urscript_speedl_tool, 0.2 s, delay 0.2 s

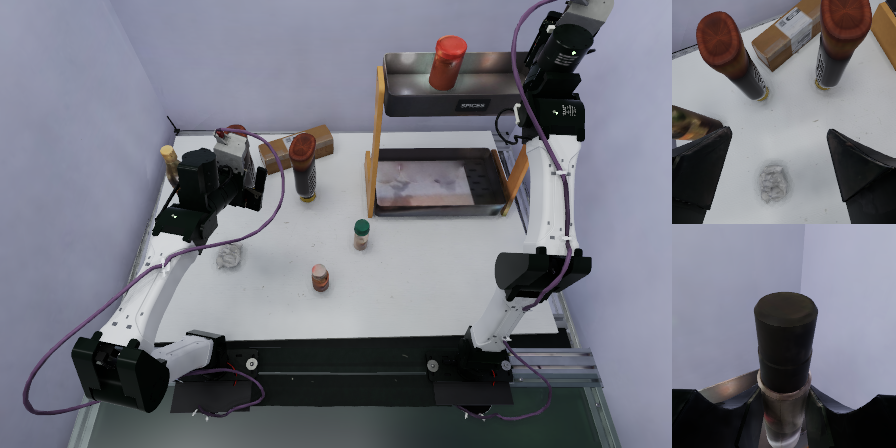R 428 431 664, 48 -9 87, 88 -1 -48, 32. L -214 685 524, 21 40 89, 95 13 -29, 95. Camera 949, 0 86 51, 100 0 0

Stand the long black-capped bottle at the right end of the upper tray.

speedl(in_tool([-0.113, 0.020, 0.063, -0.01, -0.19, -0.04]), a=5) # right
rq_move(255) # right
speedl(in_tool([0.000, 0.000, 0.000, 0.00, 0.00, 0.00]), a=5) # left
rq_move(1) # left
